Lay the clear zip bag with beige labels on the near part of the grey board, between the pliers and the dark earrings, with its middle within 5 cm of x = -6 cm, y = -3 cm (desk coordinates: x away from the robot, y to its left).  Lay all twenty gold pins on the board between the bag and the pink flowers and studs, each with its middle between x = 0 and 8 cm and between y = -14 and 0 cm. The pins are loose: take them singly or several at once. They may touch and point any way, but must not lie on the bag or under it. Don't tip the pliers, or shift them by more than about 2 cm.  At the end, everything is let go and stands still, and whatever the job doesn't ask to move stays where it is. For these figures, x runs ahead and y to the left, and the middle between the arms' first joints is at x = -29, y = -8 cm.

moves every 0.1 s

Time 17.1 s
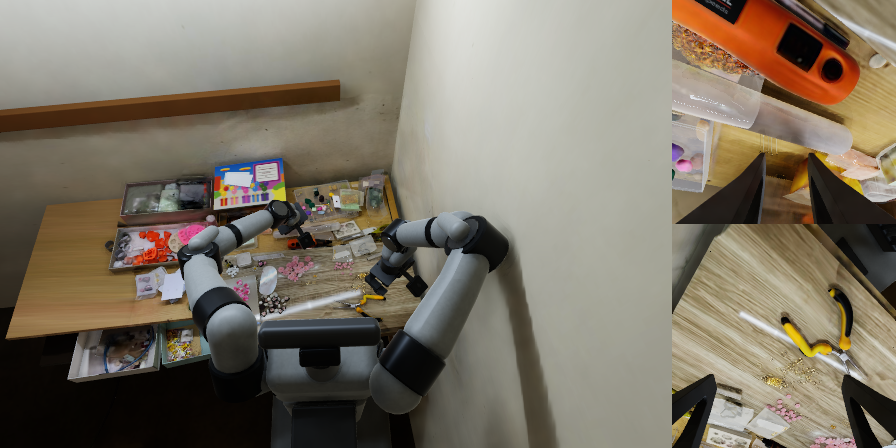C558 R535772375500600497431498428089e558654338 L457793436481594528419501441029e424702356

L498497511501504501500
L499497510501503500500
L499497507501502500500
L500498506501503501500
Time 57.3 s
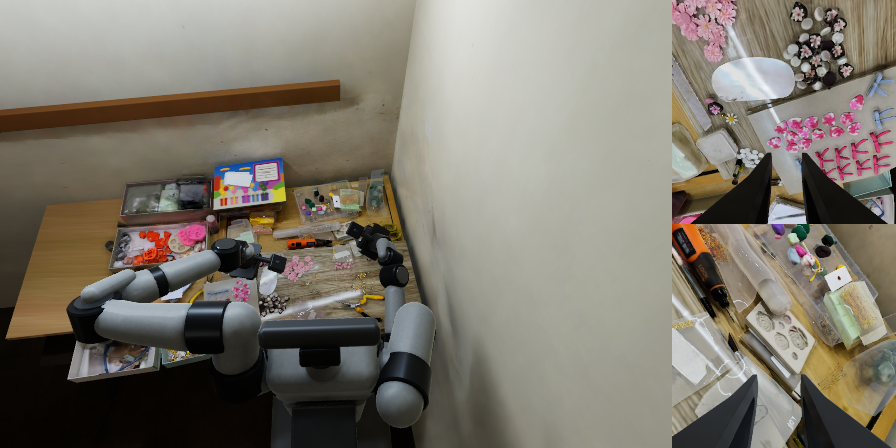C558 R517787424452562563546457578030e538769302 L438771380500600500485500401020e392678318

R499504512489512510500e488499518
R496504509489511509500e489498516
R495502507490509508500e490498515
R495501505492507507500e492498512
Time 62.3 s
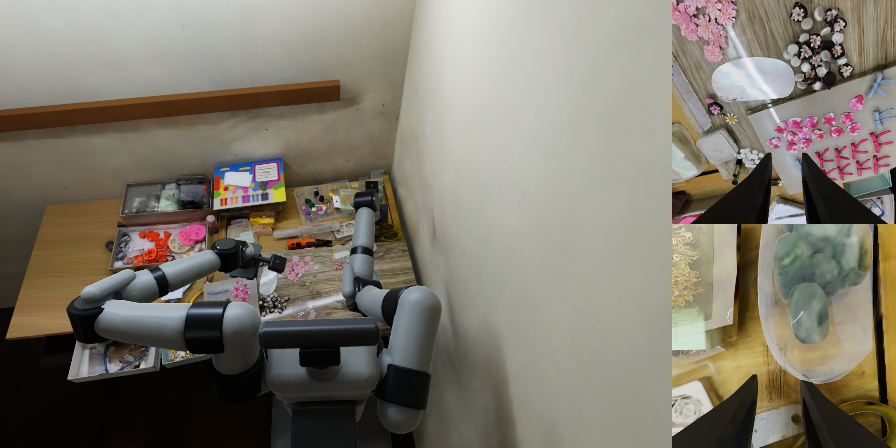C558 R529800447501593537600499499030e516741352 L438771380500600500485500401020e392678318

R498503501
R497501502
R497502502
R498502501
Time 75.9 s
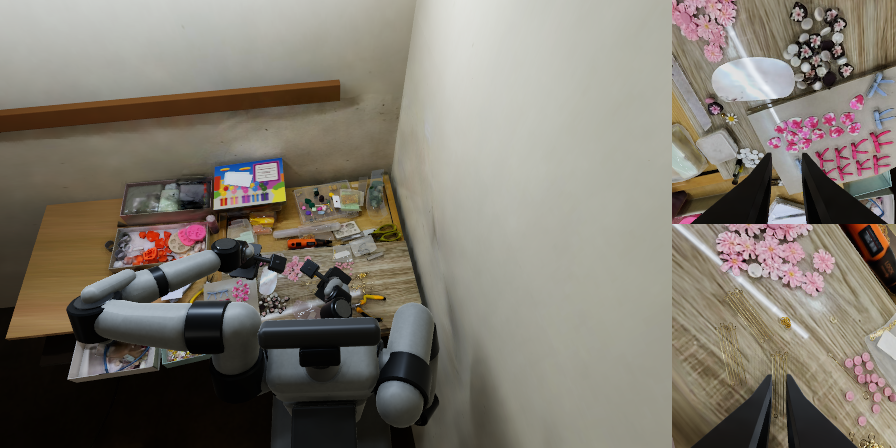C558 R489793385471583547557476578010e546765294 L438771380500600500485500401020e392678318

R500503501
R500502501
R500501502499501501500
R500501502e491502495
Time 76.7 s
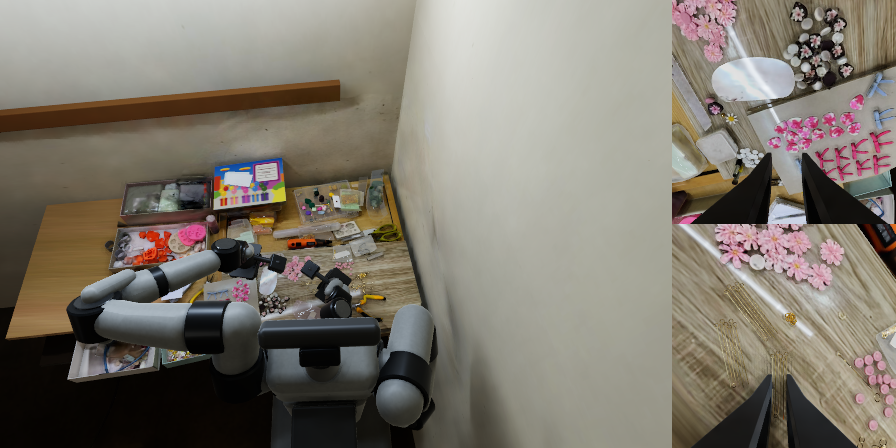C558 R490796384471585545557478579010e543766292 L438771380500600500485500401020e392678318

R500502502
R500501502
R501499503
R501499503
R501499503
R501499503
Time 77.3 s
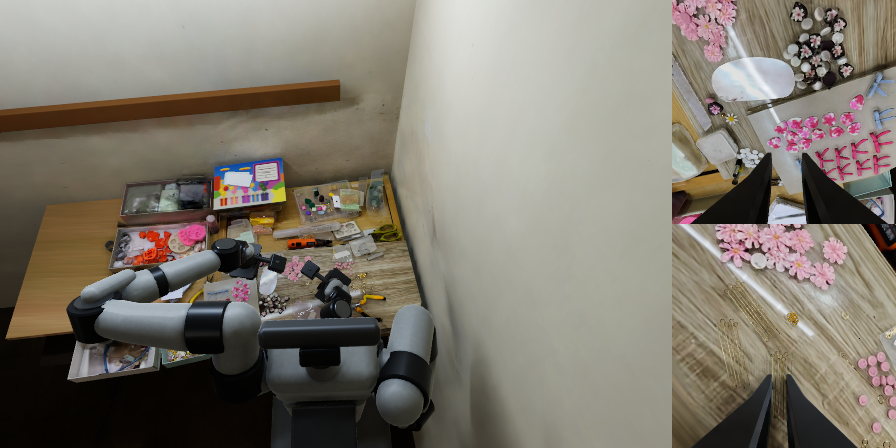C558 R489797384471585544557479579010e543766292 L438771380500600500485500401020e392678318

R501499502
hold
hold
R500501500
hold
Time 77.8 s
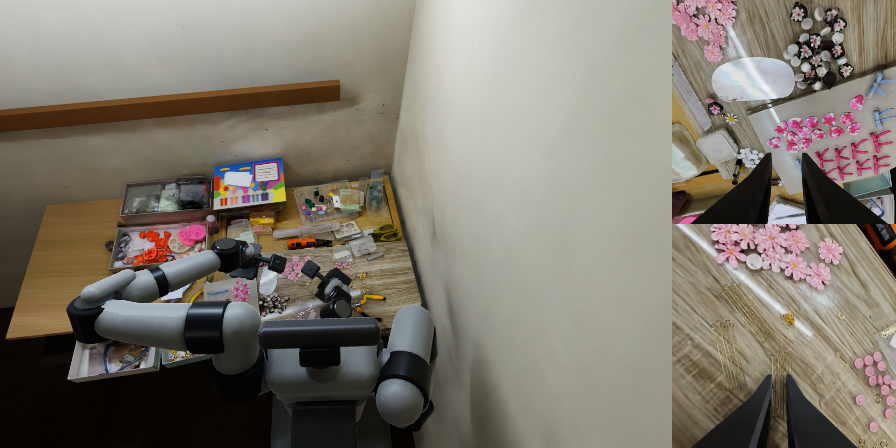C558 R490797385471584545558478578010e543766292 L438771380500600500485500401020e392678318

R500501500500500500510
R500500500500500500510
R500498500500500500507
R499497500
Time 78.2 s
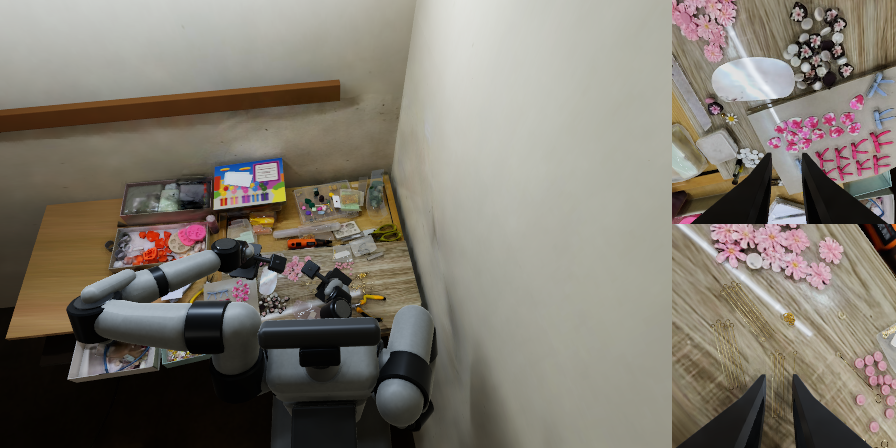C558 R490797385471584545558478578019e543766292 L438771380500600500485500401020e392678318

R500493502
R501488503
R504486507504498498500
R506486509507497497500e502500496
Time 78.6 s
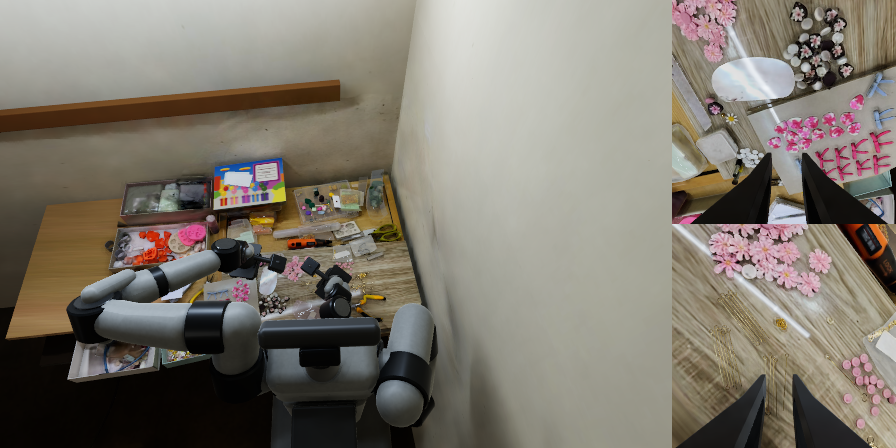C558 R490793386471583547557475578019e543766294 L438771380500600500485500401020e392678318

R508489508507498496500e501500493
R508491507507499497500
R508490508508498497500
R510490508508498496500
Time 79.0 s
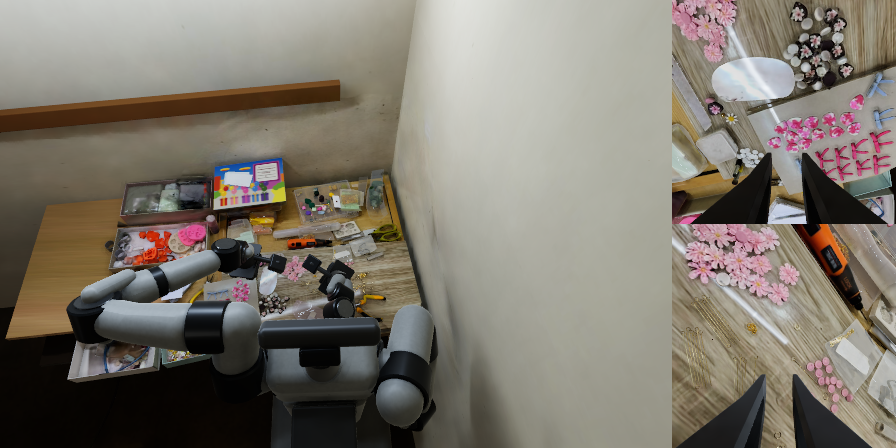C558 R493788390474579556554464576019e544766292 L438771380500600500485500401020e392678318

R506495504505498497500
R505495504504499497500
R506493505505499497500
R505494504504499498500
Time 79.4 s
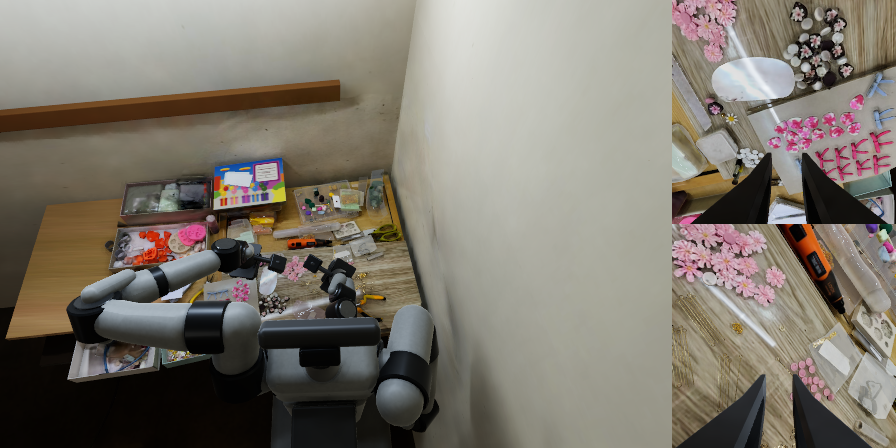C558 R494786392475576560552458575019e546765291 L438771380500600500485500401020e392678318

R504497502
hold
hold
hold
hold
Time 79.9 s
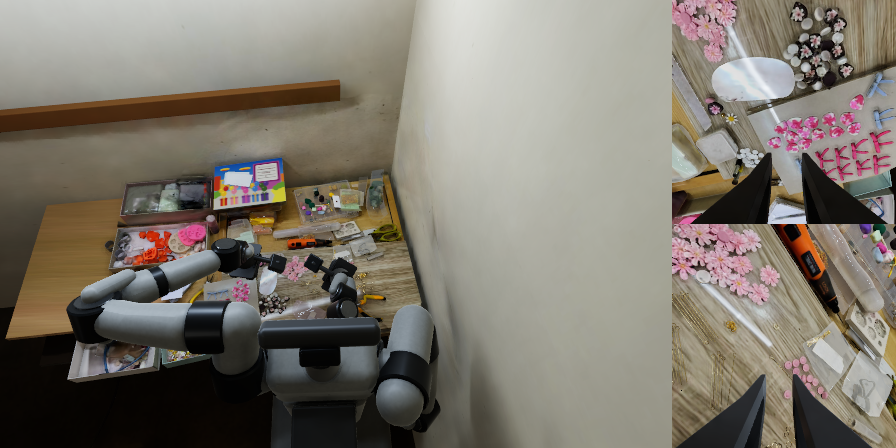C558 R495786392475576561551457574019e546765291 L438771380500600500485500401020e392678318

hold
hold
hold
hold
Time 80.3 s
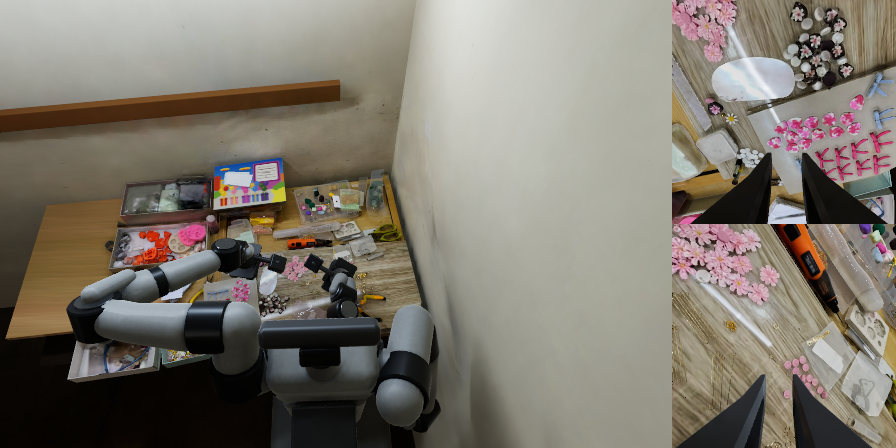C558 R495786392475575561551457574019e546765291 L438771380500600500485500401020e392678318

hold
hold
hold
hold
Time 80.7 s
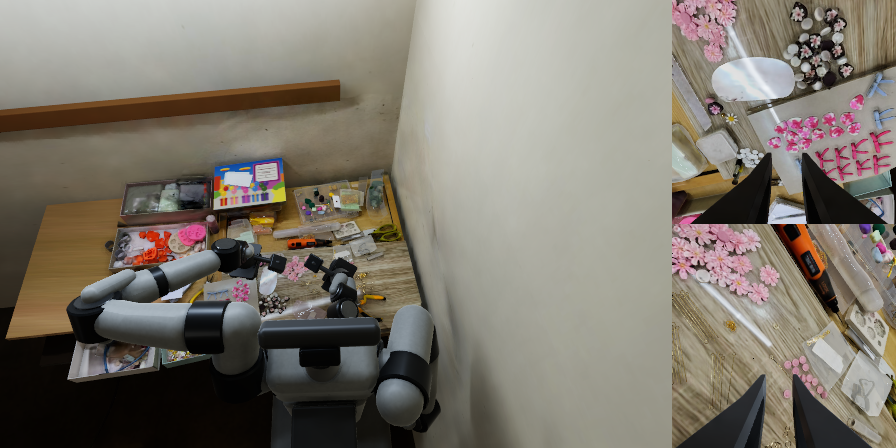C558 R495786392475575561551457574019e546765291 L438771380500600500485500401020e392678318

hold
hold
hold
hold
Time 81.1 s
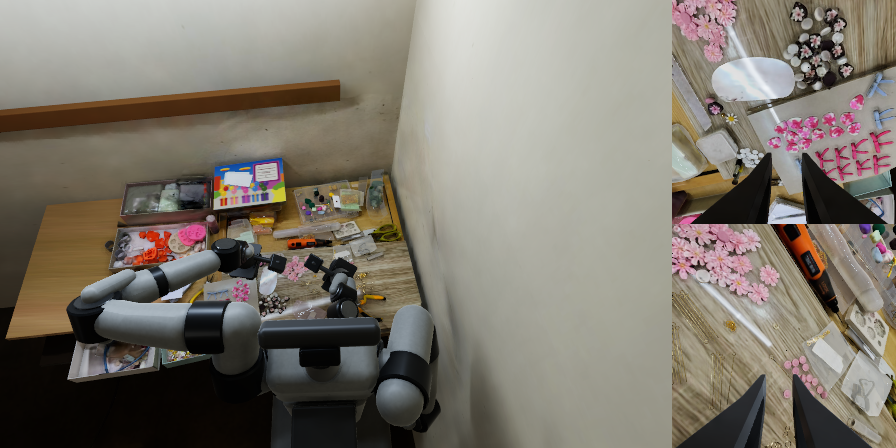C558 R495786392475575561551457574019e546765291 L438771380500600500485500401020e392678318

done
